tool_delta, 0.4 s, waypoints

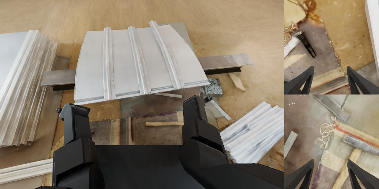R 303 713 310, 20 95 23, 43 12 -90, 62. L -314 671 236, -4 98 19, 26 -17 95, 62. Base. Camera 808, 0 86 50, 100 -1 0

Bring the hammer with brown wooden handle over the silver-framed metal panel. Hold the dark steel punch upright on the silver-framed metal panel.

R476525501485495525499 L508463526510486474499 B500500500
